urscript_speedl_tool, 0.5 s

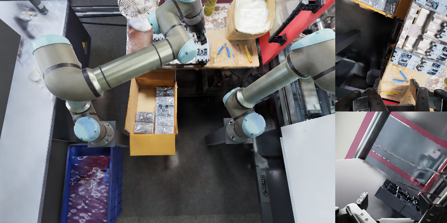R 1129 728 549, 98 -11 18, 19 84 -51, 88. L 161 752 558, 32 94 12, -36 0 93, 55. Camera 1109, 0 97 24, 100 0 0

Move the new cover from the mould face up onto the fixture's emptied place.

speedl(in_tool([-0.010, -0.017, 0.057, 0.02, 0.05, 0.04]), a=5) # right
rq_move(1) # right
speedl(in_tool([0.000, 0.000, 0.000, 0.00, 0.00, 0.00]), a=5) # left
rq_move(94) # left
